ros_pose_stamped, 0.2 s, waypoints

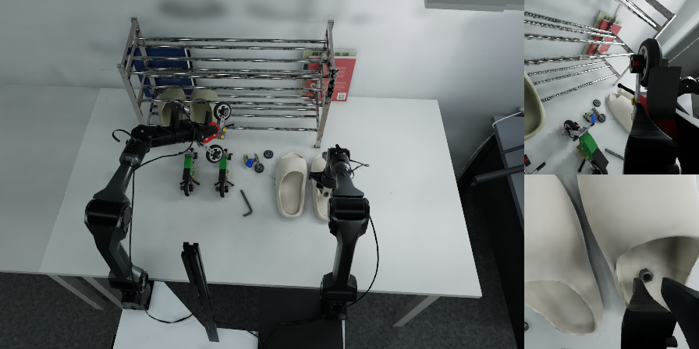R 364 -287 51, 0 1 -100, -25 -97 -1, 27. L 435 93 288, 47 -81 -35, -63 -58 52, 23. Camera -349 -123 1351, 51 4 -86, 6 -100 -1
right_pose: {position: {x: 0.3639, y: -0.2872, z: 0.0507}, orientation: {x: -0.992, y: 0.129, z: -0.001, w: 0.003}}
right_gripper: {position: 0.0270}
left_pose: {position: {x: 0.4354, y: 0.0931, z: 0.2879}, orientation: {x: 0.800, y: -0.189, z: 0.390, w: 0.415}}
left_gripper: {position: 0.0228}

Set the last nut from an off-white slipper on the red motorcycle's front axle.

right_pose: {position: {x: 0.3639, y: -0.2870, z: 0.0341}, orientation: {x: -0.986, y: 0.165, z: -0.001, w: 0.004}}
right_gripper: {position: 0.0269}
left_pose: {position: {x: 0.4355, y: 0.0931, z: 0.2878}, orientation: {x: 0.800, y: -0.189, z: 0.391, w: 0.415}}
left_gripper: {position: 0.0000}
